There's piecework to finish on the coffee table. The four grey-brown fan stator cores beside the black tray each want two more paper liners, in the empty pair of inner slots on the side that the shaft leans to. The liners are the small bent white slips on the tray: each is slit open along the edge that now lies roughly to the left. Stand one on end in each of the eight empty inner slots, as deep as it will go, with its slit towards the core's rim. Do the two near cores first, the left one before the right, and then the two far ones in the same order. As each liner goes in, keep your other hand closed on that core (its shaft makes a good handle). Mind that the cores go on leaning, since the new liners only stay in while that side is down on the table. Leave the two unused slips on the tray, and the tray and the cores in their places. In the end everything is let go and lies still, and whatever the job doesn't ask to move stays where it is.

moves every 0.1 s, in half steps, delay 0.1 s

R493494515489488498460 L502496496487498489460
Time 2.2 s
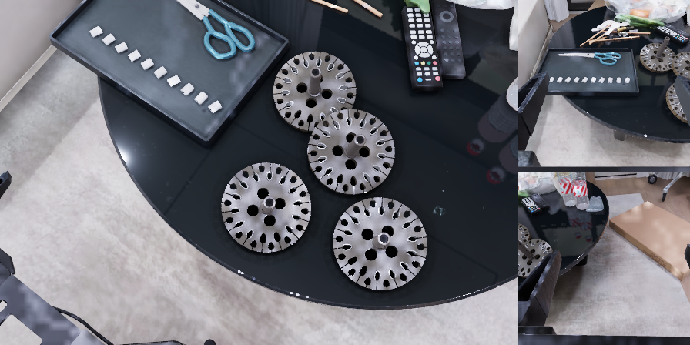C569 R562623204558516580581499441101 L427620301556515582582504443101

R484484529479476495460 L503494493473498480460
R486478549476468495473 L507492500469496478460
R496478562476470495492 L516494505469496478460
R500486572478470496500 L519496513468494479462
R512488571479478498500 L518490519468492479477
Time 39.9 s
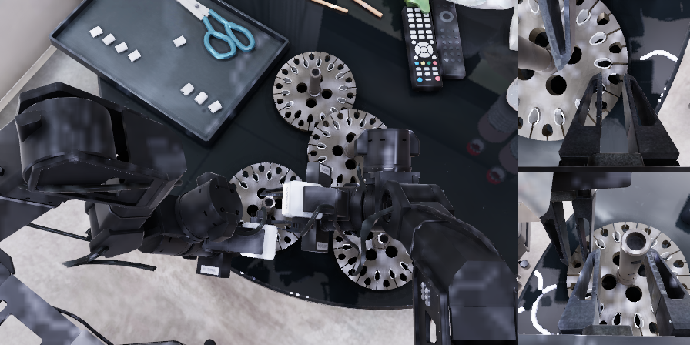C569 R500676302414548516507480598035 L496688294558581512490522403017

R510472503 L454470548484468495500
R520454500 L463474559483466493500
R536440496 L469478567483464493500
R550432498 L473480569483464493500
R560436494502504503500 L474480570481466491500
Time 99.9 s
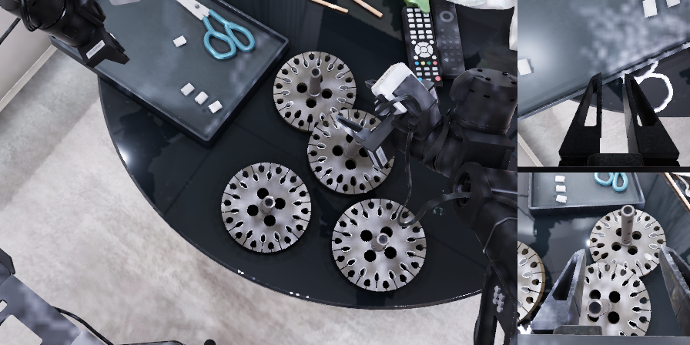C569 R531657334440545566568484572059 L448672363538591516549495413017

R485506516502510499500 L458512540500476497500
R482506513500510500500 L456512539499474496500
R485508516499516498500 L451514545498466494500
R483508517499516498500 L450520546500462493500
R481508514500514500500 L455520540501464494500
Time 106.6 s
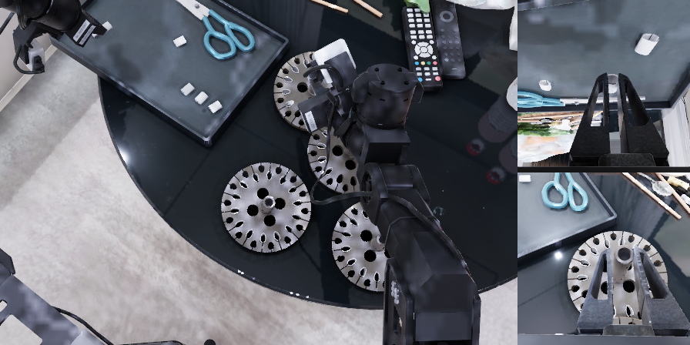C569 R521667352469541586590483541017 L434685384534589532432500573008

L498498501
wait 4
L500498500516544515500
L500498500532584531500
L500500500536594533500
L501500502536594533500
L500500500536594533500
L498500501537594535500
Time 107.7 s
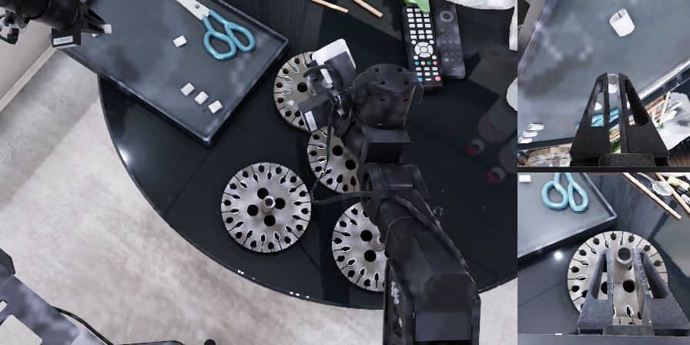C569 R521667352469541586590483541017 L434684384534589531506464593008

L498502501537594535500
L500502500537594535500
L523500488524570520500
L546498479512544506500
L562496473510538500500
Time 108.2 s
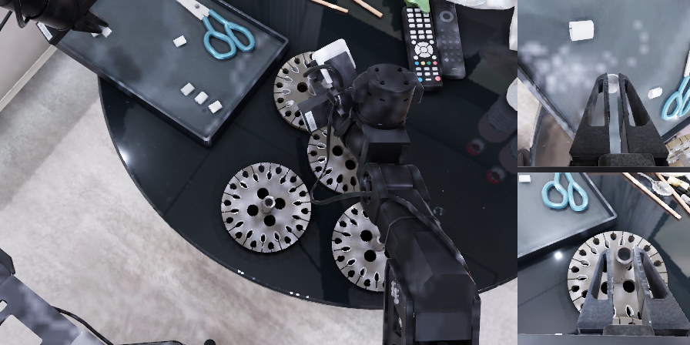C569 R521667352469541586590483541017 L436684384536588531574453547008

L565496468510538500500
L563498467510538500500
L561496468511538502500
L561498468513538501500
L561496468512538499500
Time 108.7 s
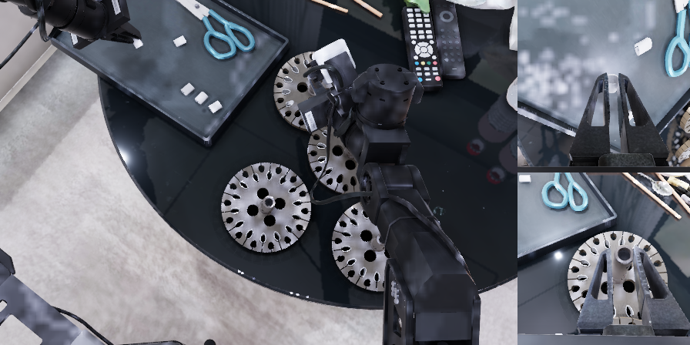C569 R521667352469541586590483541017 L451682377545585527586451514008

L561498468512538499500
L562498470514538499500
L564498469516538498500
L563498467515536497500
L560496467515536497500
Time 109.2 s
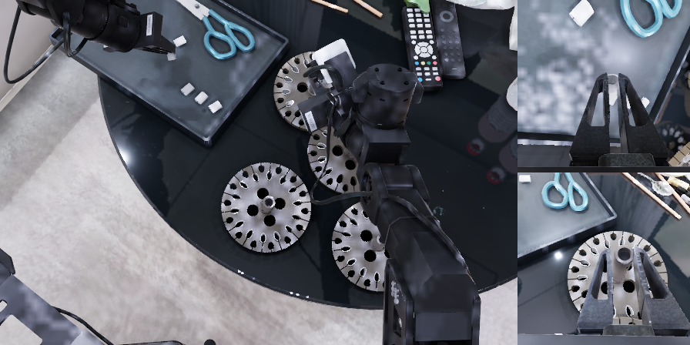C569 R521667352469541586590483541017 L464681371553582522585450482008

L560496467516536498500
L561496468518536497500
L564496469519536496500
L561498468519536496500
L560500467516536495500
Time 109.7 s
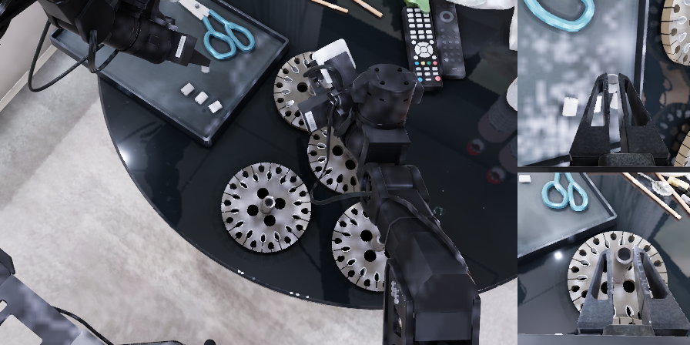C569 R521667352469541586590483541017 L480680364562577516570455445008

L558500468518534494500
L557502469519532496500
L558500471521534495500
L556500472520534493500
L553500474521532492500
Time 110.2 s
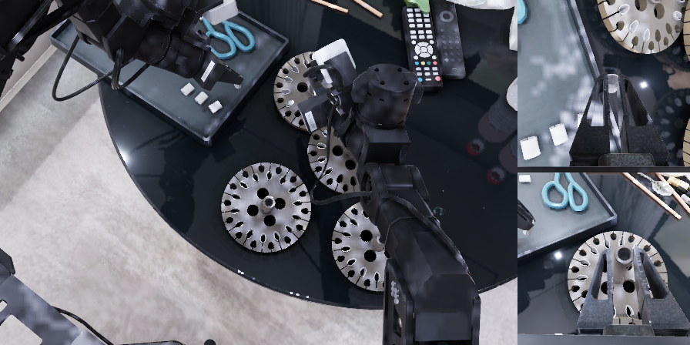C569 R521667352469541586590483541017 L493679356569572509548465420008

L548500475523532494500
L547500476523532494500
L546500479523532491500
L544502478523530491500
L539506479523530491500
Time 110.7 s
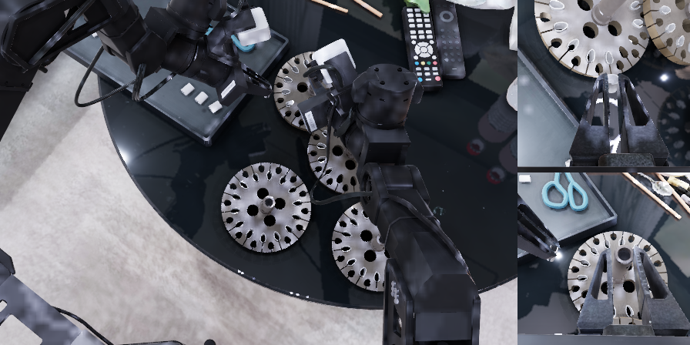C569 R521667352469541586590483541017 L505678351575566503520482404008

L538506480525530490500
L534508483525528490500
L532510482525528490500
L530510483525528490500
L525514487521522492500
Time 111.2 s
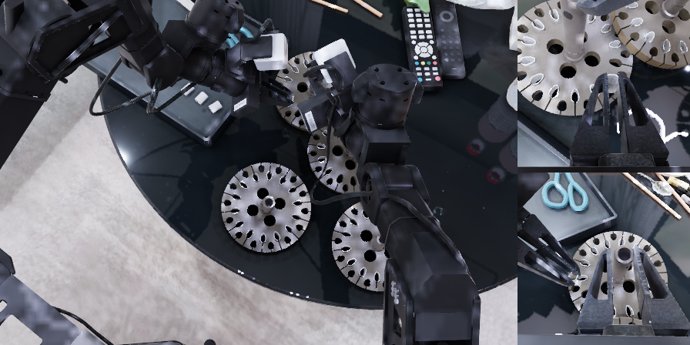C569 R521667352469541586590483541017 L512679347580560498496502400008

L519518489517516493500
L513514491509510496500
L509516491
L510514493
L511512495
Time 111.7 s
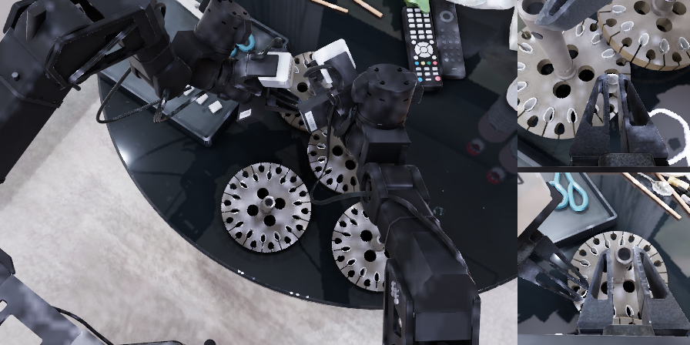C569 R521667352469541586590483541017 L516682345583556495484515402008

L510514493
L510514493
L508512494
L506512495
L505508496
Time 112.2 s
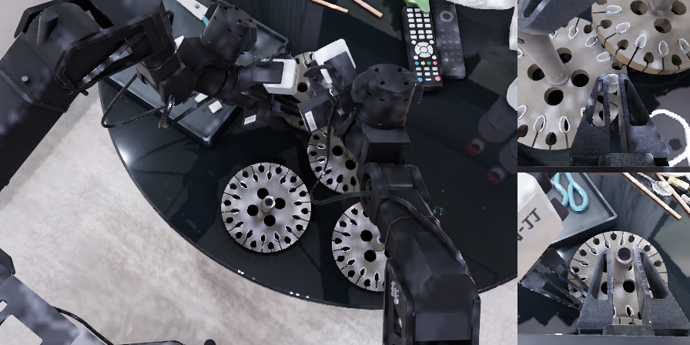C569 R521667352469541586590483541017 L518684344583556494483515403008

L503504498
L503502498
L502502499
L502504499
L502504499
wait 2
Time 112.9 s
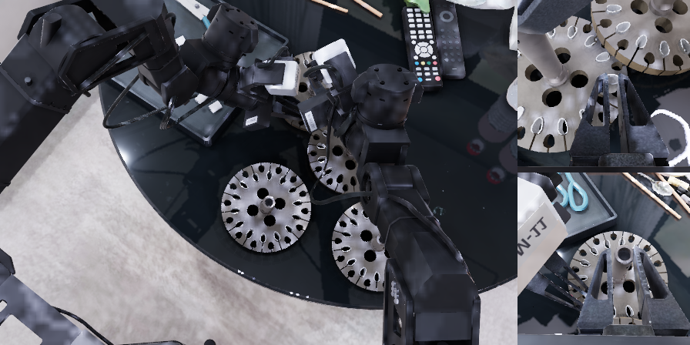C569 R521667352469541586590483541017 L518684344583556494483515402008

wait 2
L504502502
L508506501
L510510500
L509512496
L508510497
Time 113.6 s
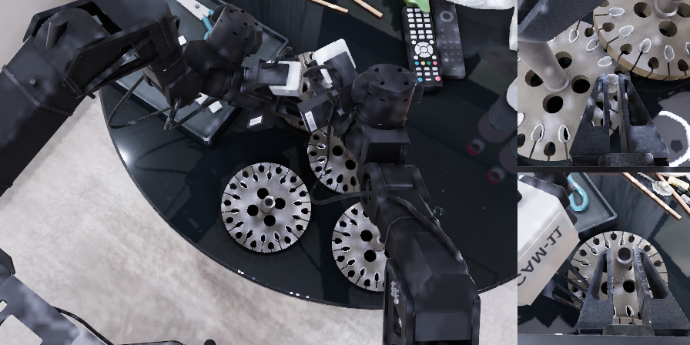C569 R521667352469541586590483541017 L520685344583556495484515403008

L504504499
hold
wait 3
L497502502
L496506505
L498508504
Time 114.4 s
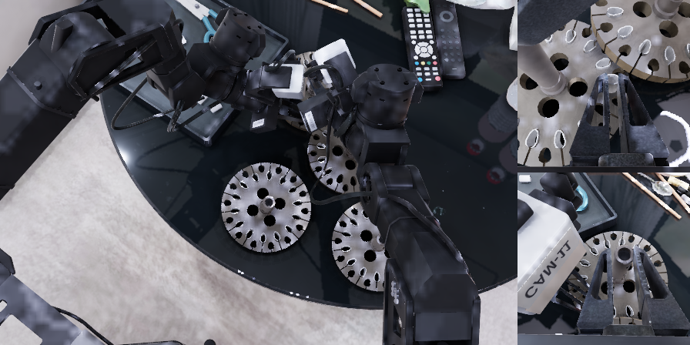C569 R521667352469541586590483541017 L521686344583556494483515403008

L498508501
L502504499
L502506496
L502508499
L500508500
L500508500
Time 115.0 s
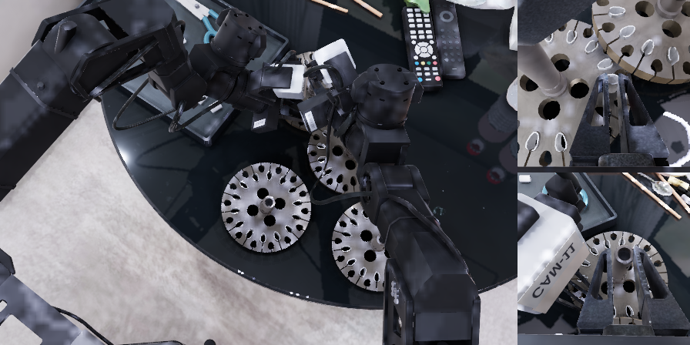C569 R521667352469541586590483541017 L521687344583555495483516403008

L500510500
L502510499
L502508499
L500504500
L497502502
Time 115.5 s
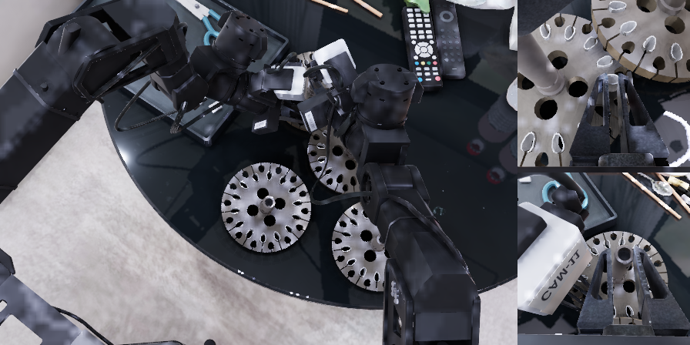C569 R521667352469541586590483541017 L521688344583556495484515402008

L497502502
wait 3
L500502500500500500510
L500502500500500500510
L500500500500500500507
hold
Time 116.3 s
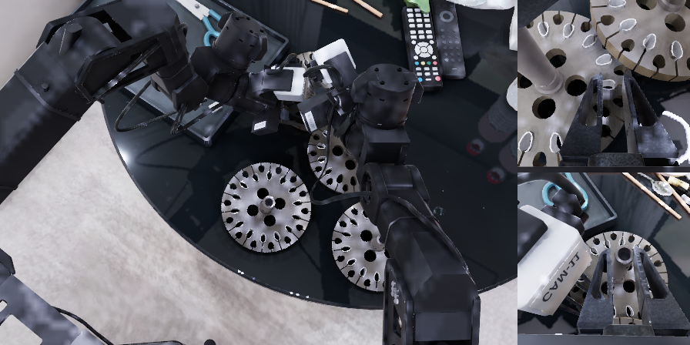C569 R521667352469541586590483541017 L521689344583556494484515402017

hold
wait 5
L486484498
L473466497
L456458507490490503500
L445466515479480505500
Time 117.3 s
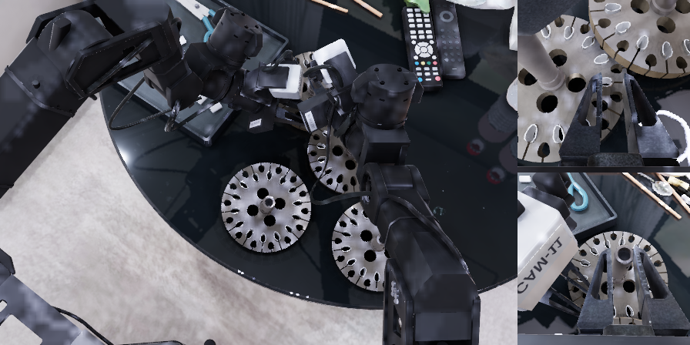C569 R521667352469541586590483541017 L519685344583556494484514402017

L436480521474474509500
L434490521473472510500
L435494522471472508500
L436496524471472508500
L437498526471470508500
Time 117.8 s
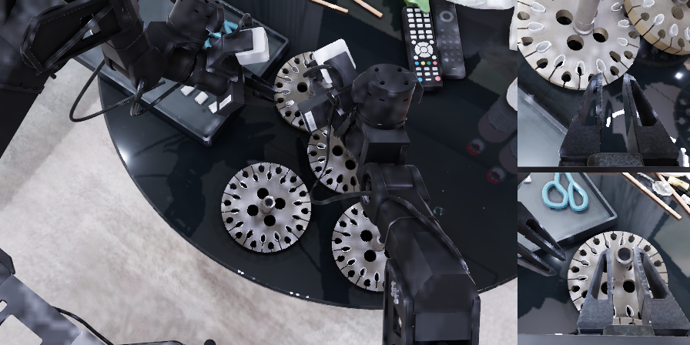C569 R521667352469541586590483541017 L504681350580560500506491401017

L437496526473470507500
L436496524474470504500
L436496524474470504500
L436498524473470507500
L437498526475468506500
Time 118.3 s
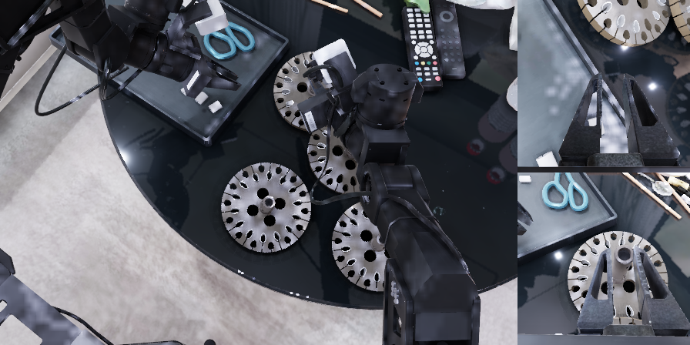C569 R521667352469541586590483541017 L489680356577564505532469411017

L438496527475468503500
L437498526474468504500
L436498524474468504500
L439496524475468503500
L438494527477466502500
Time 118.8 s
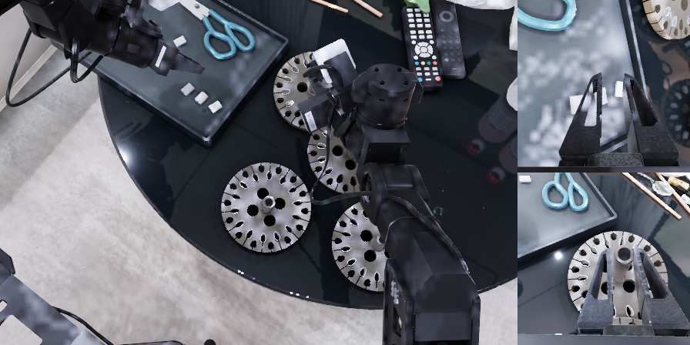C569 R521667352469541586590483541017 L475679363572569511556452433017

L438494527477466502500
L438496527478466501500
L438496527478466501500
L437496526478466501500
L438494527478466501500
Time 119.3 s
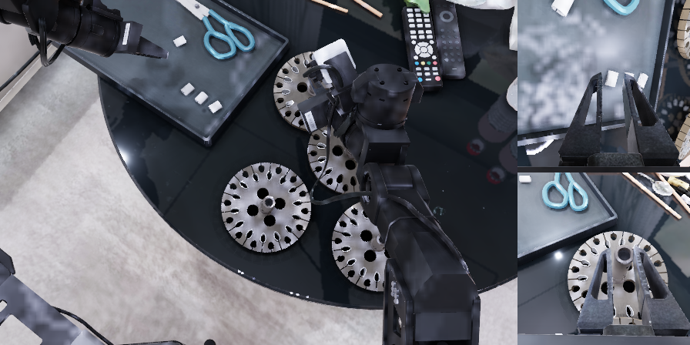C569 R521667352469541586590483541017 L460679368567572516572441464017

L439494529480466500500
L439494529480466500500
L441496528480466500500
L443496527480464500500
L446496524482464498500
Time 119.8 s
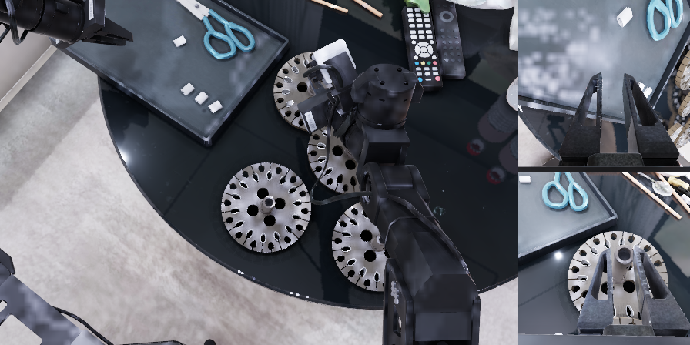C569 R521667352469541586590483541017 L447678374563575520577437495017

L448498523480464497500
L450498524480464497500
L452500522482464498500
L455502520482466498500
L458502518482466496500
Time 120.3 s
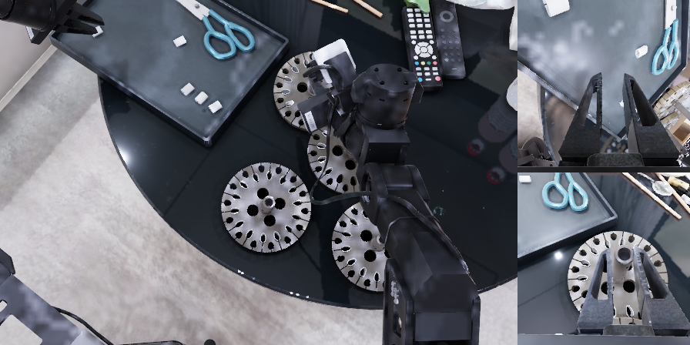C569 R521667352469541586590483541017 L434677380556578527570438534017

L460504516482464496500
L462504515483462497500
L467506516485464496500
L472508515485464496500
L484518512489476495500
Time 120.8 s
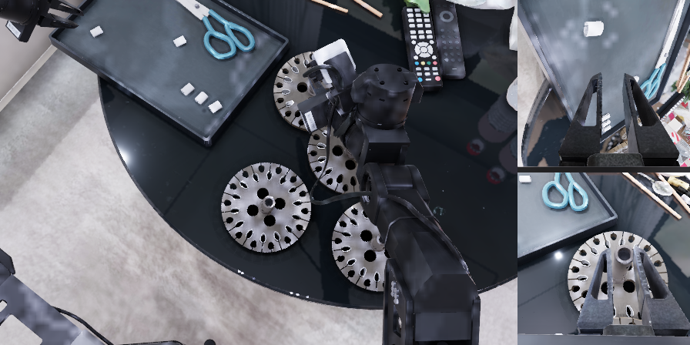C569 R521667352469541586590483541017 L425678384550581531552443564017

L497522510496488498500
L501518504497494500500
L500508500475460486500
L498502501453422470500
L501500502449412463500
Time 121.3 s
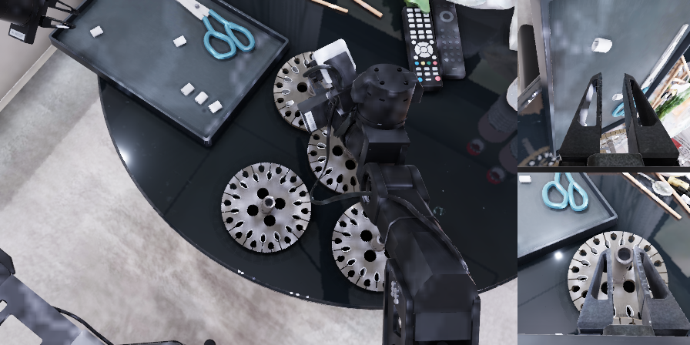C569 R521667352469541586590483541017 L423681386548581533533448579017

L501500502449414463500
L500502500447414464500
L499502498447412464500
L503508500470450479500
L506514501492490496500
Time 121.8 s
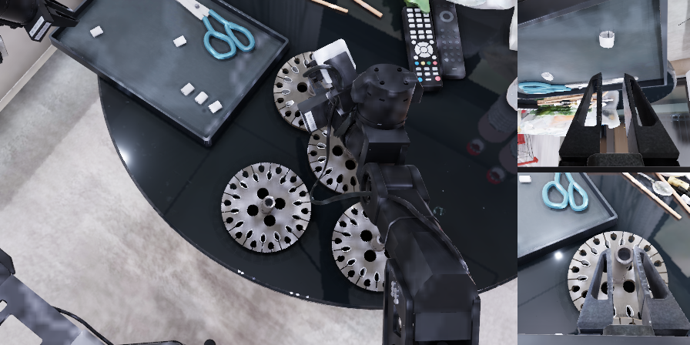C569 R521667352469541586590483541017 L423680386548581534445498583017

L504514499
L504514499
L504512502
L504512502
L504512502
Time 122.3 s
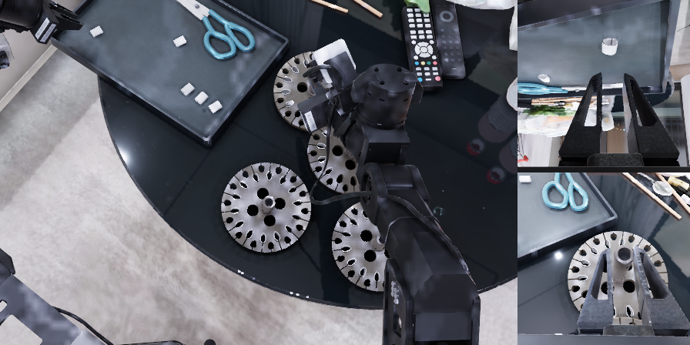C569 R521667352469541586590483541017 L424683386548581533443501582017

L504510502
L503508500
L501506502
L500504500
hold
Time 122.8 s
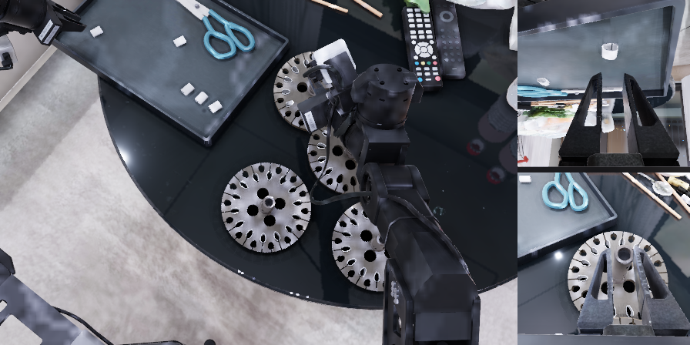C569 R521667352469541586590483541017 L425685387548581533443501582017

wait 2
L504518502
L509536506
L511540505
L511532505
L507518507
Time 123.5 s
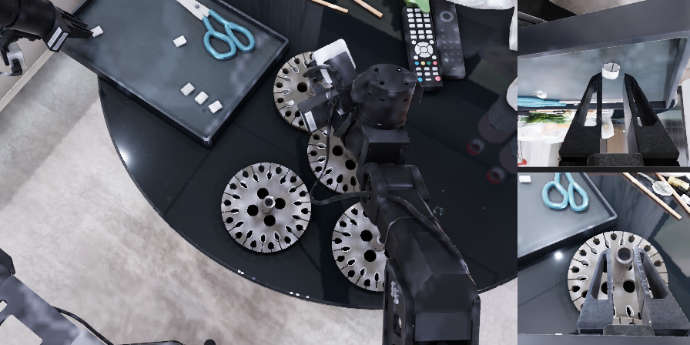C569 R521667352469541586590483541017 L426691387548582532443501582017

L506510505
L504506505
L502506503
L501506502
L501504502
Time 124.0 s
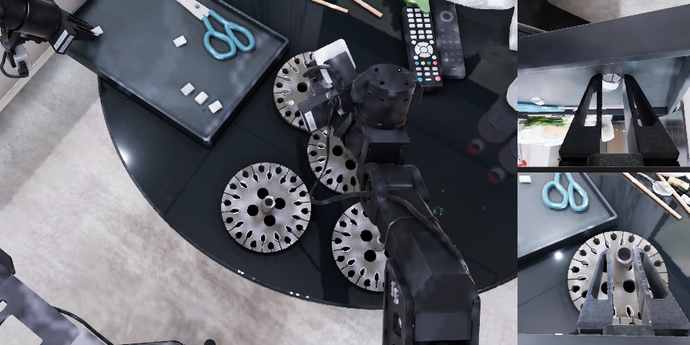C569 R521667352469541586590483541017 L427693388548581533443501582017

L501502502503500500489
L501502502500500500489
L500500500500500500495
hold
hold
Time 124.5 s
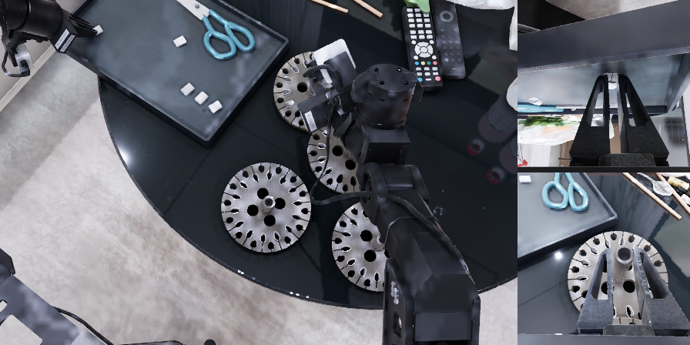C569 R521667352469541586590483541017 L428693389548581534443500582008

hold
L500488500
L500476500
L500454500
L500434503
L501452504
L499478506
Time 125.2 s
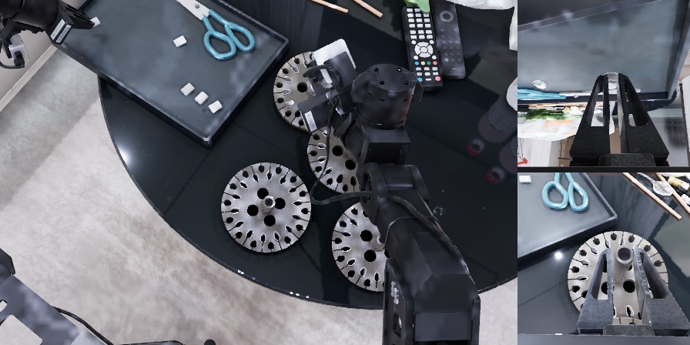C569 R521667352469541586590483541017 L428685389548581534443500582008

hold
hold
hold
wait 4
L500498500523540515500
L500498500545578532500
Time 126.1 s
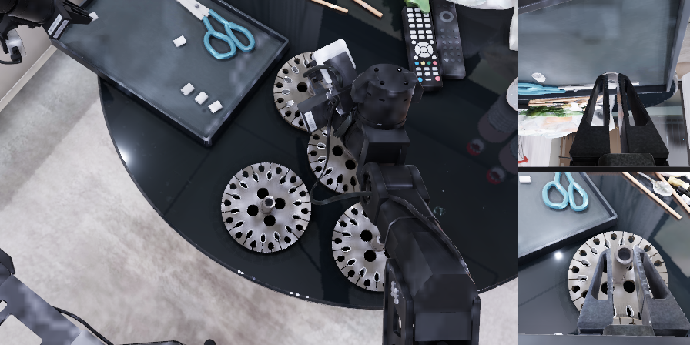C569 R521667352469541586590483541017 L428684389548581534443499582008

L498500501551586537500
L500500503553586536500
L501498502553586536500
L500500500553586536500
L501500502553588536500
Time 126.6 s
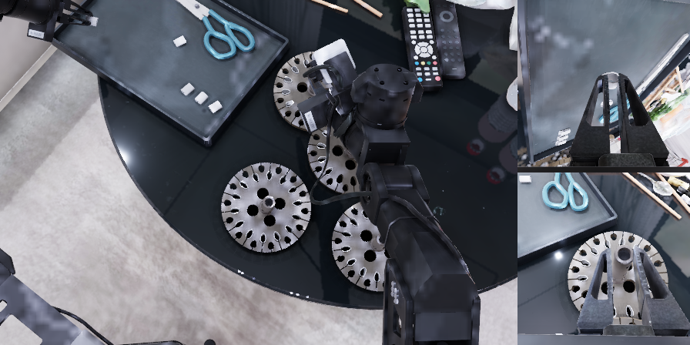C569 R521667352469541586590483541017 L428684388548581533532449579008

L501500502553586536500
L500498500553586536500
L500500500551586537500
L525498490532564524500
L550496476515542511500
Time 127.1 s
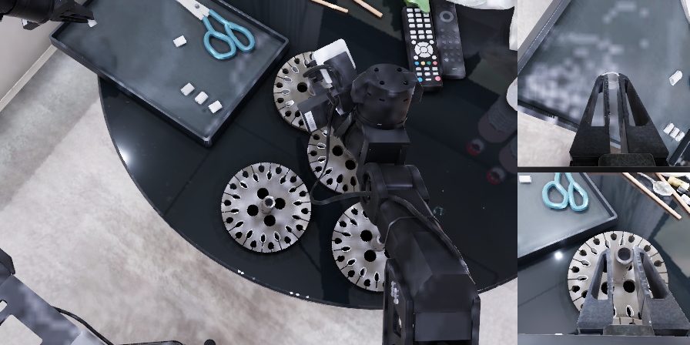C569 R521667352469541586590483541017 L428684389548581533585448502008

L567494469510538507500
L573492467510538507500
L568492468510538507500
L567494466510538507500
L565494468510538507500
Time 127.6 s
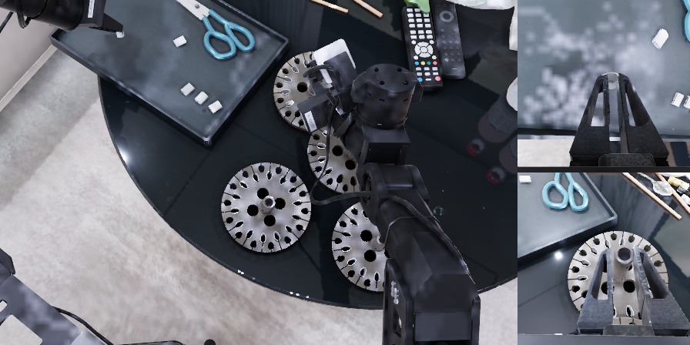C569 R521667352469541586590483541017 L443683382552582525584456467008

L565494468512538506500
L565494468512538503500
L567494466512538503500
L566494465511538505500
L567494466511540502500
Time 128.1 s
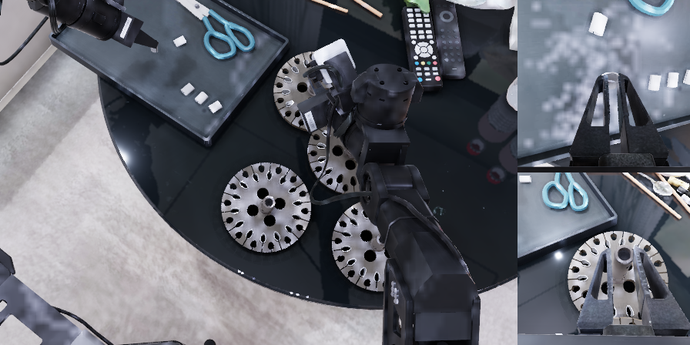C569 R521667352469541586590483541017 L457682375555582516571464439008

L567494469513540501500
L566492472514538499500
L569492470514538499500
L568492468513538498500
L569492470513538498500
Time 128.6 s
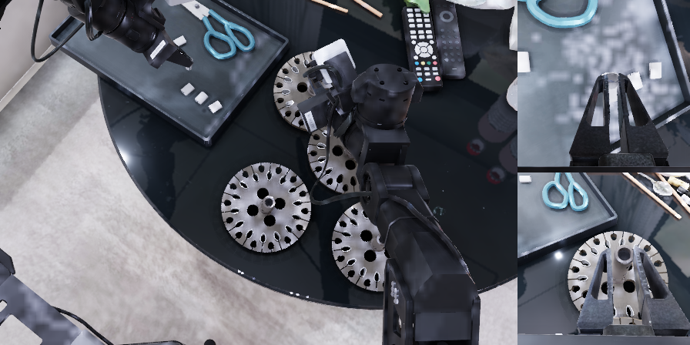C569 R521667352469541586590483541017 L472682366557582505546473415008

L567494469513538498500
L565494470514538495500
L562496470514538495500
L559496472514538495500
L559496472514538495500
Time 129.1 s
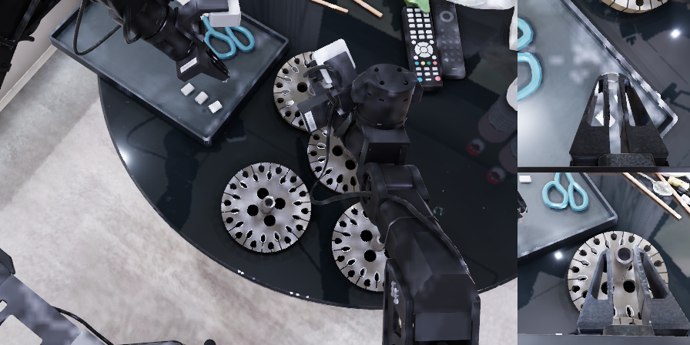C569 R521667352469541586590483541017 L487680359559580496514484402008

L556496475513536493500
L552498477514536492500
L546498479514536492500
L546500479513536491500
L543500481515536489500
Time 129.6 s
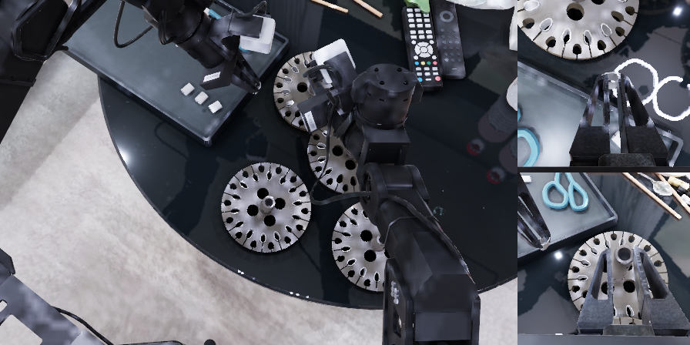C569 R521667352469541586590483541017 L499679353561578485480497402008

L540502481515536489500
L537504483515536489500
L534506485515536489500
L529512489512530489500
L524514492510524490500
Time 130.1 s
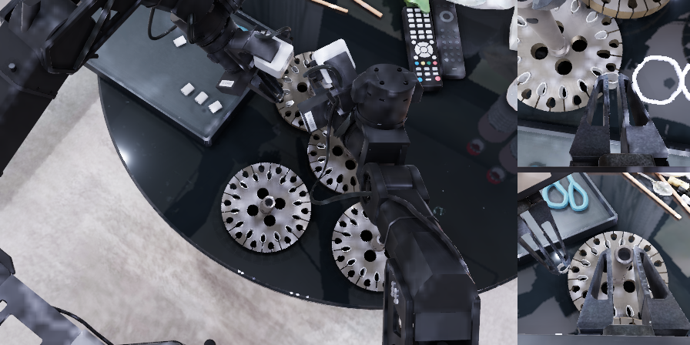C569 R521667352469541586590483541017 L508680349561575475450513414008

L514512495506514495500
L511510495
L512508496
L512510496
L509512496
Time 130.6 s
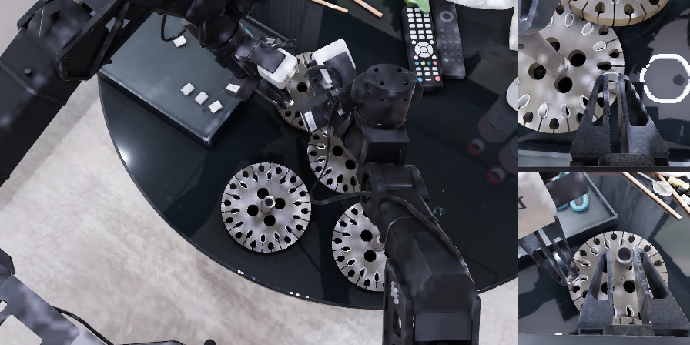C569 R521667352469541586590483541017 L511683347561574472441519421008

L510512497
L510508497
L510506497
L506504498
L504502499
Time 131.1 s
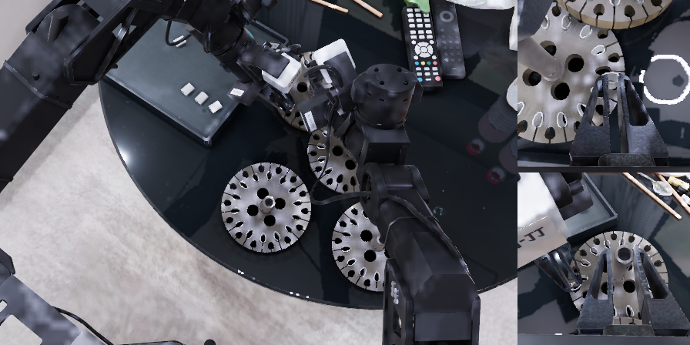C569 R521667352469541586590483541017 L512685347561574471441518421008

hold
hold
L506504498
L509506496
L511510495
L510512497
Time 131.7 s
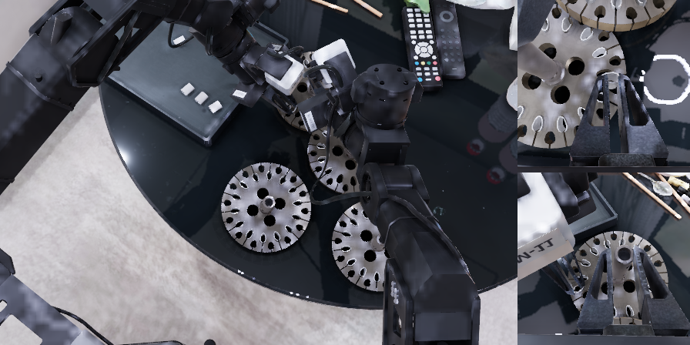C569 R521667352469541586590483541017 L513685346561574472441518421008

L509510499
L504504499
hold
hold
hold
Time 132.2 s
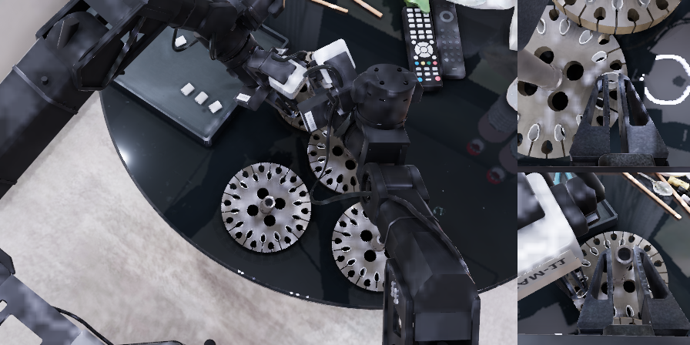C569 R521667352469541586590483541017 L515687346561574471441518421008

hold
L503502500
hold
L503504500
L500506500
L500506500
L502506499
L502508499
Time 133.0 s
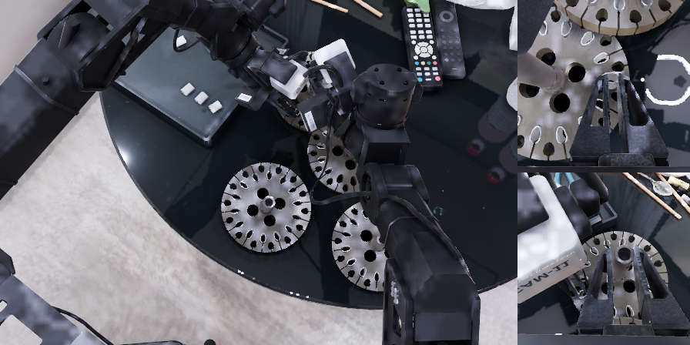C569 R521667352469541586590483541017 L515687346562574472441519421008

L502508499
L500508497
L500508497
L500508497
L500506497
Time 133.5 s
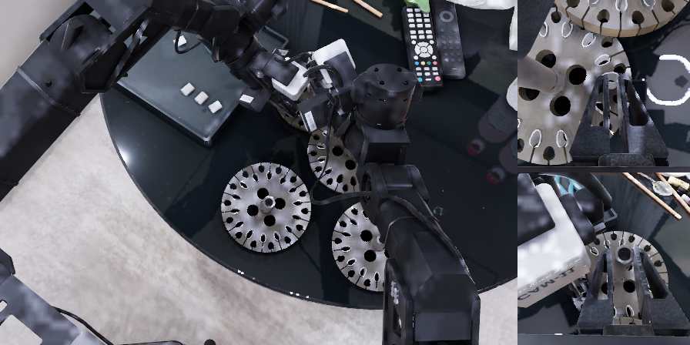C569 R521667352469541586590483541017 L516688346562574472441519421008

L498506501
L496506501
L496506501
L496504501
L497504500
